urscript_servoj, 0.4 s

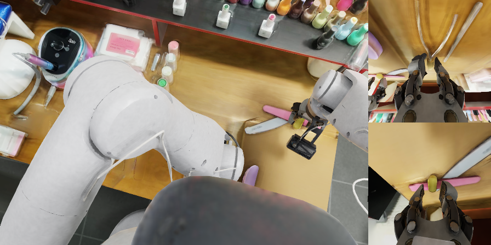R joints 25 -78 -67 -68 -100 -26 -39, 496 -211 27, 0 0 -100, 22 98 0, 39. L joints 145 104 -127 -104 56 -28 -16, 316 15 31, 19 3 -98, -15 99 0, 17. Camera 169 43 931, 23 8 -97, 31 -95 0
servoj([0.4365, -1.3615, -1.1768, -1.1857, -1.7497, -0.4597, -0.6736]) # right
rq_move(173) # right
servoj([2.5256, 1.8083, -2.2136, -1.8238, 0.9690, -0.4962, -0.2753]) # left
rq_move(218) # left

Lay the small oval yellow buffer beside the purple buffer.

servoj([0.4187, -1.3623, -1.1742, -1.1722, -1.7479, -0.4557, -0.6663]) # right
rq_move(172) # right
servoj([2.6179, 1.7695, -2.2302, -1.7922, 1.0152, -0.5318, -0.3208]) # left
rq_move(255) # left
